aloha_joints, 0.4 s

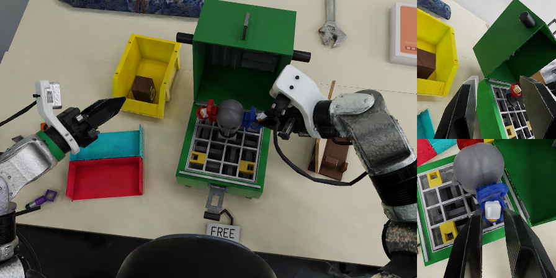R joints -76 -58 37 7 44 56 55, 355 -79 167, 27 67 -69, 91 -42 -5, 14. L joints -24 55 19 -1 -100 54 -1, 348 189 193, 80 -58 -17, -32 -64 70, 36. Camera 81 -3 683, 40 4 -92, 11 -99 0
[-0.426, 0.960, 0.334, -0.014, -1.754, 0.937, -0.016, 0.44, -1.323, -1.020, 0.641, 0.119, 0.772, 0.976, 0.953, 0.17]

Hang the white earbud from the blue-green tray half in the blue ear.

[-0.426, 0.960, 0.334, -0.014, -1.754, 0.937, -0.016, 0.45, -1.313, -1.016, 0.644, 0.116, 0.773, 0.973, 0.946, 0.00]
